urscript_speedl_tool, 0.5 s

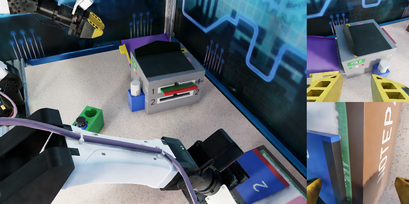R 186 569 317, 55 80 24, -73 60 -33, 90. L -161 397 783, 91 42 4, 4 0 -100, 33. Camera 658, 2 67 74, 100 -3 0

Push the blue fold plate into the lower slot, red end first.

speedl(in_tool([0.001, 0.051, -0.036, 0.02, -0.01, 0.01]), a=5) # right
rq_move(5) # right
speedl(in_tool([0.000, 0.000, 0.000, 0.00, 0.00, 0.00]), a=5) # left
rq_move(161) # left
